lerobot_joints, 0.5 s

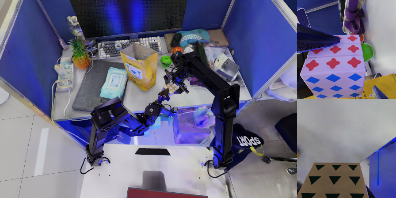R joints 27 117 105 -69 -13 73, 367 -73 120, 1 26 -97, -71 -68 -18, 57. L joints -58 113 39 68 -31 104, 331 -38 124, 89 -44 -10, 2 28 -96, 79. Camera -167 28 949, 49 2 -87, 3 -100 -1
{"right_j1.pos": 27.4, "right_j2.pos": 117.4, "right_j3.pos": 105.1, "right_j4.pos": -69.1, "right_j5.pos": -12.6, "right_j6.pos": 72.8, "right_grip.pos": 65, "left_j1.pos": -58.0, "left_j2.pos": 112.6, "left_j3.pos": 39.3, "left_j4.pos": 68.3, "left_j5.pos": -30.7, "left_j6.pos": 103.6, "left_grip.pos": 90}

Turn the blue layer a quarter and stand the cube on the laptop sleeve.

{"right_j1.pos": 27.4, "right_j2.pos": 117.4, "right_j3.pos": 105.1, "right_j4.pos": -69.1, "right_j5.pos": -12.6, "right_j6.pos": 72.8, "right_grip.pos": 17, "left_j1.pos": -57.6, "left_j2.pos": 114.1, "left_j3.pos": 41.4, "left_j4.pos": 67.0, "left_j5.pos": -30.4, "left_j6.pos": 103.5, "left_grip.pos": 44}
